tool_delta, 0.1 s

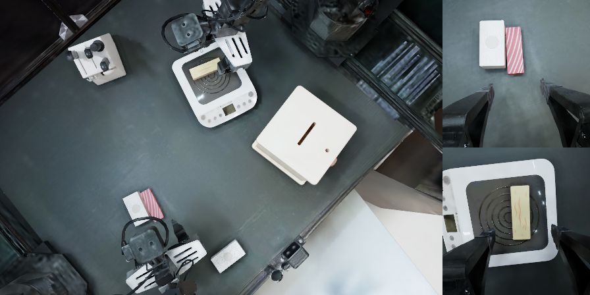R -18 638 286, -35 93 -14, -39 -1 92, 63. L -131 670 -93, -30 78 55, 88 1 47, 56. Camera 717, 0 99 13, 100 0 0

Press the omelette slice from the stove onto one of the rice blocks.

R509498526500502499500 L500498526500501499499
